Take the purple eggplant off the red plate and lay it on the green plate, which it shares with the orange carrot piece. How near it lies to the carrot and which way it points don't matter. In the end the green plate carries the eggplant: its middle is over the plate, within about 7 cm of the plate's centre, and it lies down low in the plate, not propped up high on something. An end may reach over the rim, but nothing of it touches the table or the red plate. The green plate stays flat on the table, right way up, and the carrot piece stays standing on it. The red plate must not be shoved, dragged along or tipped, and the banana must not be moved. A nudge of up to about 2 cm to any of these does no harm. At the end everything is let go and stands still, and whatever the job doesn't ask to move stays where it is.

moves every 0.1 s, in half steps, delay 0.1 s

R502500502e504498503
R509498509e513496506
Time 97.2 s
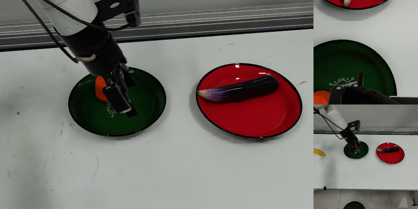C546 R490650393541591499508496400091e378577368

R517496521500498502500e528490514
R528494530499498504500e545484523
R539492536499498506500e563478527
R549492541499498508500e576474531
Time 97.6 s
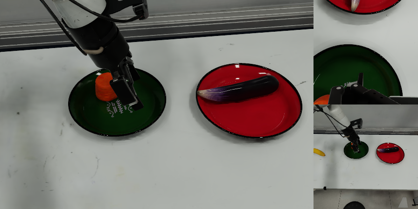C546 R494649398540592500510495401091e384575371

R556492545499498508500e588472533
R564492548501498510500e597470530
R570492549501496510500e607470528
R576492547501496510500e616470525
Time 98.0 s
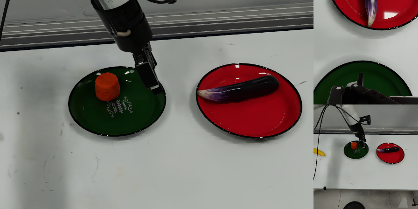C546 R504648408535594500514495401091e400570377

R578492546500496512500e623470518
R581494540502496512500e630472513
R586494535504496513500e633474505
R585494528504496513500e634476497
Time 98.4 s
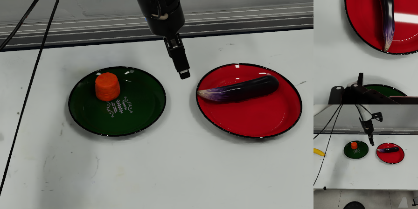C546 R518646418527596502518497402091e423565380

R583494524504496513500e633480489
R582494518505496511500e630484482
R579496511505496511500e623486477
R574494505506496511500e617490473
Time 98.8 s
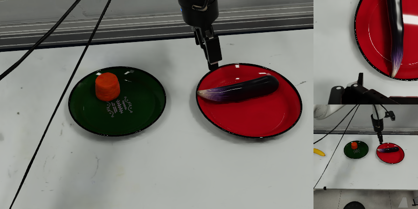C546 R532645424520598506523501403091e447561378

R569494500507498509500e608492469
R565494495505498507500e596494467
R555494496505496507500e585498468
R546494492505498507500e573500468
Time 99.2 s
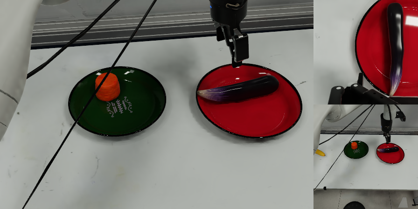C546 R544644426514598510526506404091e466560373

R538496489503500505500e558500474
R527496492504498503500e541500480
R517496496e526500488
R508496499e515500492
